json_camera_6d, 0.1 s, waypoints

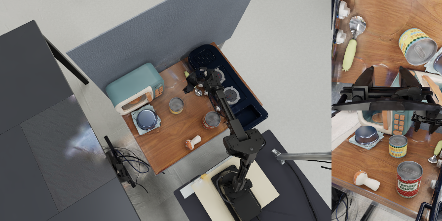R 97 -103 831, -35 17 92, -58 73 -36, 35. Camera 889, 0 -24 -97
{"arm": {"position": [0.097, -0.103, 0.831], "rotation": [0.735, 0.659, 0.161, -0.579, 0.733, -0.357], "gripper": 0.035}}

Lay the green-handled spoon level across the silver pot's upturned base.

{"arm": {"position": [0.138, -0.138, 0.885], "rotation": [0.521, 0.835, -0.179, -0.850, 0.527, -0.016], "gripper": 0.035}}
